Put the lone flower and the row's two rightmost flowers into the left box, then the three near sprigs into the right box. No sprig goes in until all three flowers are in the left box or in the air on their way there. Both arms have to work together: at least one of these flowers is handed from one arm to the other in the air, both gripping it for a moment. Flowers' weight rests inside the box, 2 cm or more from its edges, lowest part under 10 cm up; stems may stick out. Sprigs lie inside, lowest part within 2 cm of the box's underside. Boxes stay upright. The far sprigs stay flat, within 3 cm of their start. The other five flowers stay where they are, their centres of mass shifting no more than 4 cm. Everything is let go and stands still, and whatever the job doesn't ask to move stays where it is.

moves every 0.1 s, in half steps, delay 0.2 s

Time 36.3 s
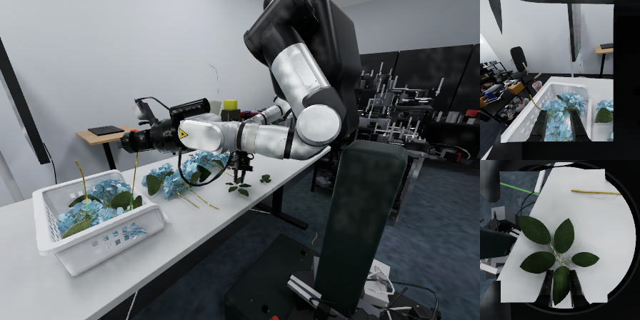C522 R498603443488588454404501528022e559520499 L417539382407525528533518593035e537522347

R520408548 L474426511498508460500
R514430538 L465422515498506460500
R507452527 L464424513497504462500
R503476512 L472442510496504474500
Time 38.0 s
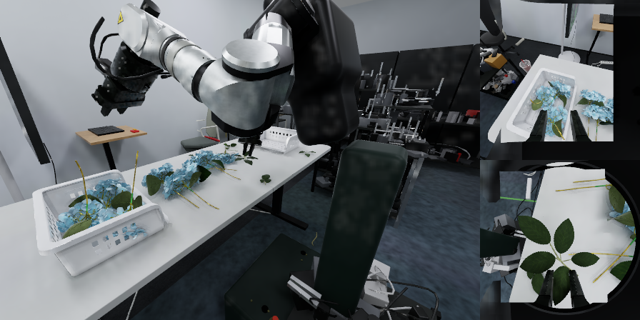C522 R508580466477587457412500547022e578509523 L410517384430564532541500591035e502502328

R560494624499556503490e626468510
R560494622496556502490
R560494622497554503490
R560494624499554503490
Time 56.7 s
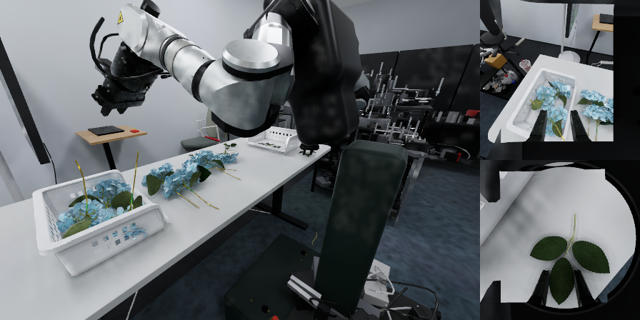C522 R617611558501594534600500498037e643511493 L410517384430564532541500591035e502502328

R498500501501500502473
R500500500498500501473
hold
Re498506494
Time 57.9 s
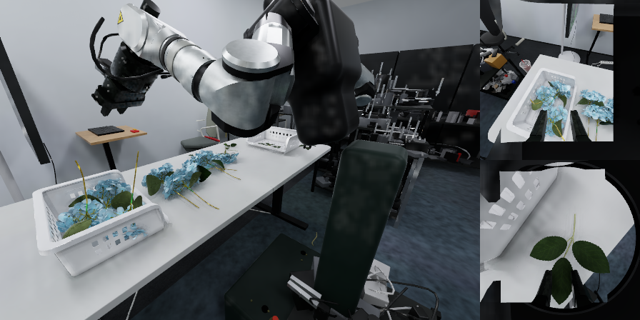C522 R615596557500595533600500498027e648504493 L410517384430564532541500591035e502502328

R480412504e514472498
R484440504
R494472502
R499488503
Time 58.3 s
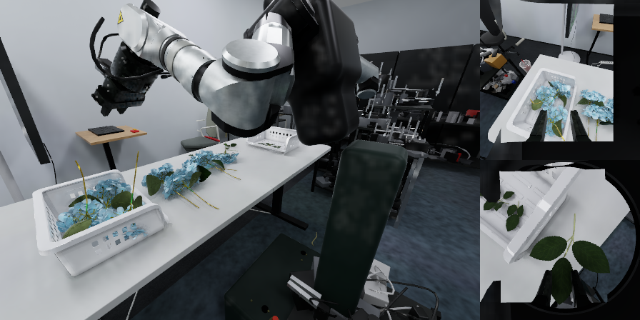C522 R610576557500594533600500498027e653496493 L410517384430564532541500591035e502502328

hold
hold
hold
hold
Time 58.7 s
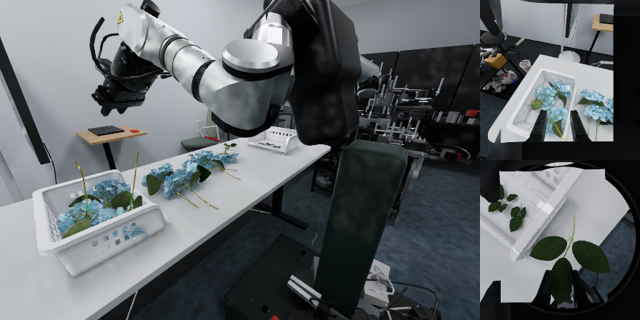C522 R610574558500594533600500498027e653495494 L410517384430564532541500591035e502502328

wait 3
R488498514504502500490
R479496528506504500490
R453490559513504499490
R437484583519506499490
R419486597522506502490
R417494597522506500490
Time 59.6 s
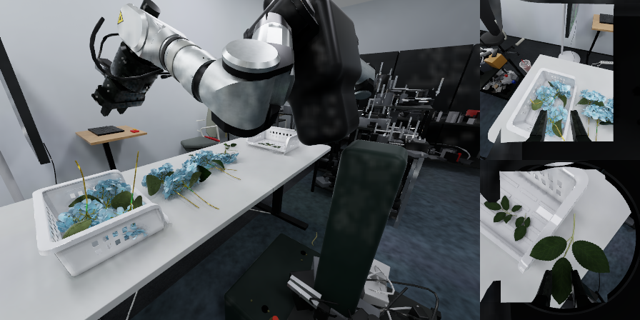C522 R604573566503592540600499495028e648498499 L410517384430564532541500591035e502502328

R415508598522506500490
R413518599522508500490e397560545
R418534590522508500490e392562532
R423546580520508500490
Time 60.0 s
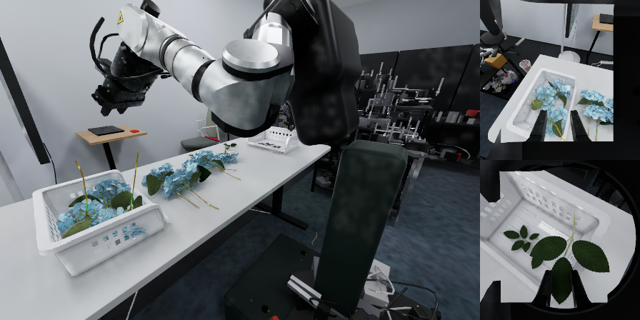C522 R590572586507584554599499489027e634506510 L410517384430564532541500591035e502502328

R450572562519508499490
R471592551518508497490
R490600528512506497490
R494590518508502499490
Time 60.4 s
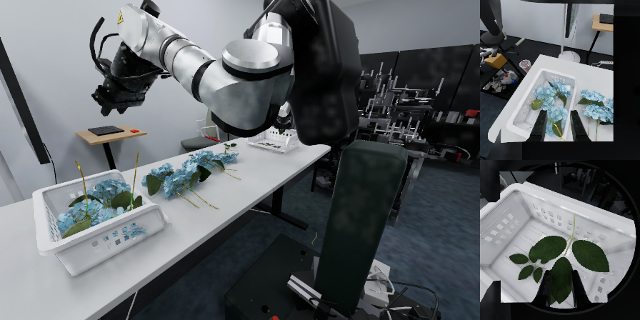C522 R579583603511574566599500483027e614516515 L410517384430564532541500591035e502502328

R496572512
R496560506
R493538505
R494526500
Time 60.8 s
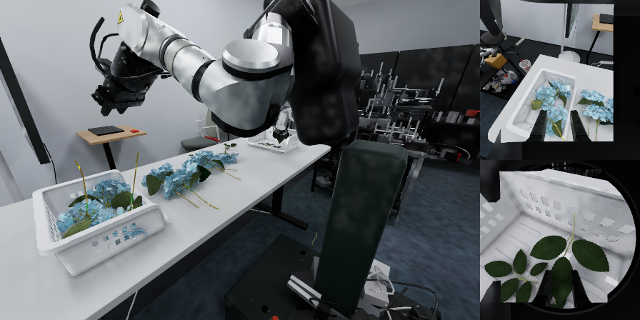C522 R579599607513570570598500481027e600520515 L410517384430564532541500591035e502502328

R494512500500500500516
R495504498500500500516
R495500498500500500513
R496502500
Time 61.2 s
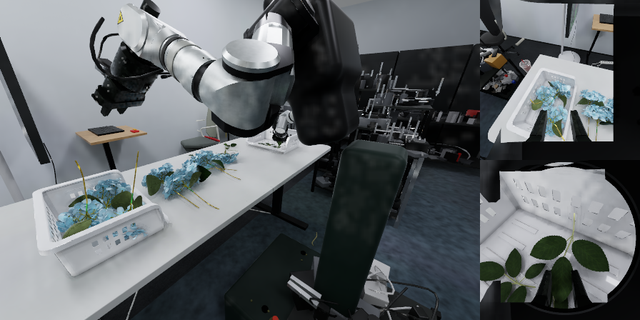C522 R579603607514570570598500480035e593520516 L410517384430564532541500591035e502502328

hold
R495502498
R495500498
R495502498
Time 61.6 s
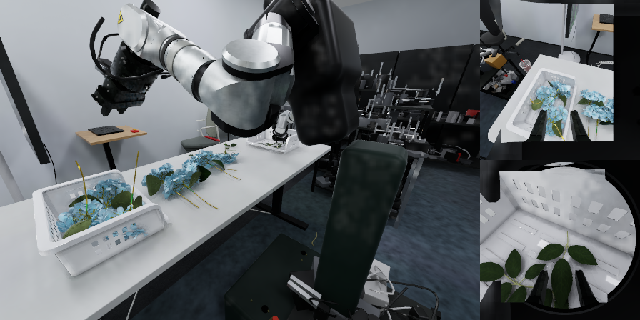C522 R579603608514570569598500480042e592519516 L410517384430564532541500591035e502502328

hold
hold
R495500498
R495500498
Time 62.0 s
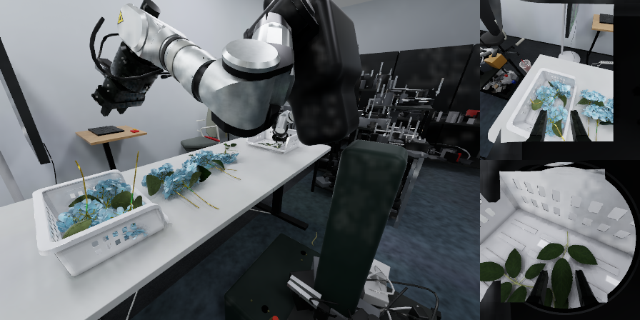C522 R579603607514571569598500480042e593519516 L410517384430564532541500591035e502502328

hold
hold
hold
R500490496
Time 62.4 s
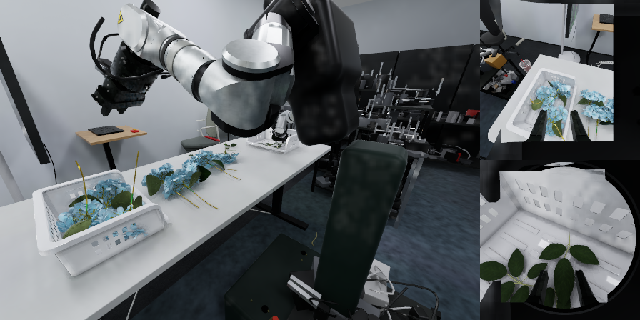C522 R578603607514570570598500480042e593520516 L410517384430564532541500591035e502502328

R499478492
R498450486
R499428477
R497406471
R497396467
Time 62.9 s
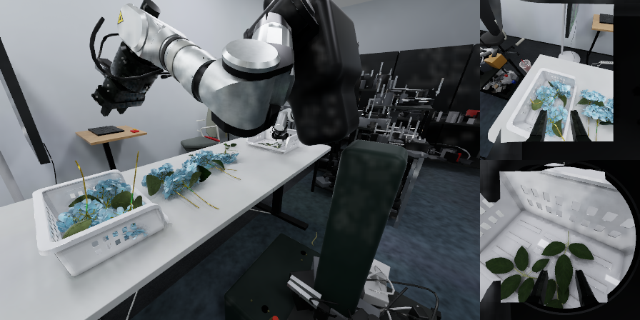C522 R577597604514571569598500480042e601520514 L410517384430564532541500591035e502502328

R494388466
R494386466
R492388466
R493390468
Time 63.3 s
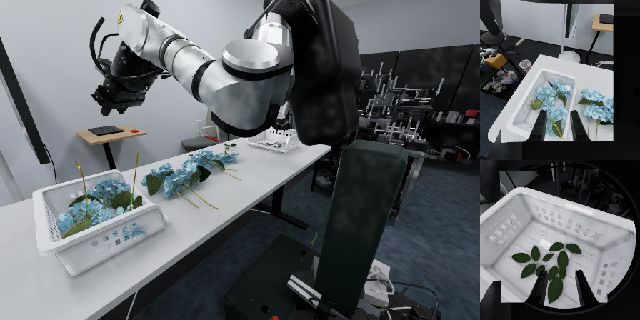C522 R576579598514571569598500480042e614519512 L410517384430564532541500591035e502502328

R495418478e514492498
R497444488e506500498
R499478492
R497492499
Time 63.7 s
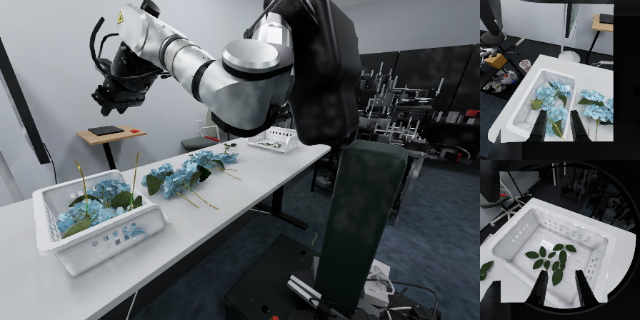C522 R575558591514571570598500481042e621515512 L410517384430564532541500591035e502502328

hold
hold
hold
hold
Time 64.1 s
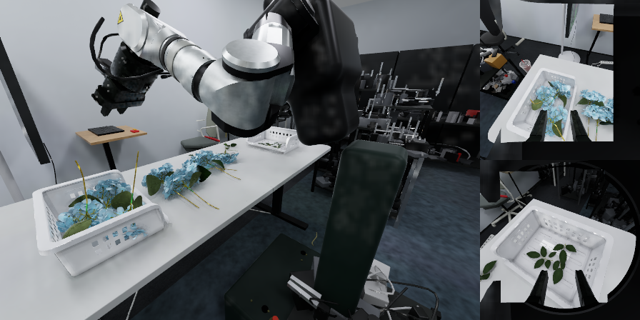C522 R575556590514570570598500480042e621515512 L410517384430564532541500591035e502502328

hold
hold
hold
hold
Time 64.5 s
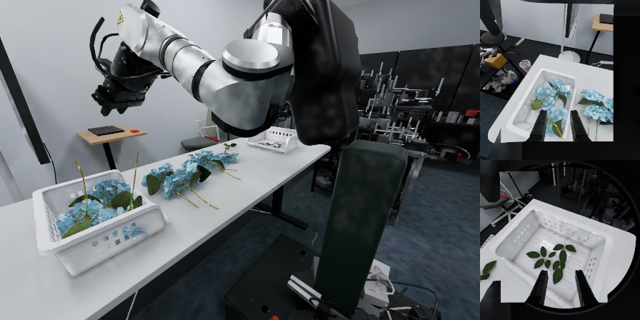C522 R575556590514570570598500480042e621515512 L410517384430564532541500591035e502502328

hold
hold
hold
hold
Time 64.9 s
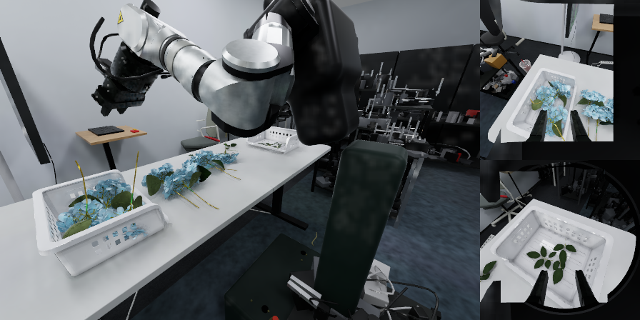C522 R575556590514570570598500480042e621515512 L410517384430564532541500591035e502502328

done
